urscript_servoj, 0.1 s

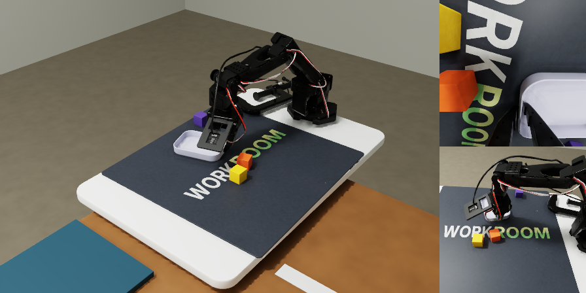R joints 25 40 -30 80 122, 234 -103 21, 0 0 -100, 9 -100 0, 4. Camera 1054 290 606, -75 -38 -54, -45 89 0
servoj([0.4304, 0.6919, -0.5185, 1.3886, 2.1375])
rq_move(246)

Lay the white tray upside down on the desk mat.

servoj([0.4309, 0.6798, -0.5684, 1.4548, 2.1381])
rq_move(255)
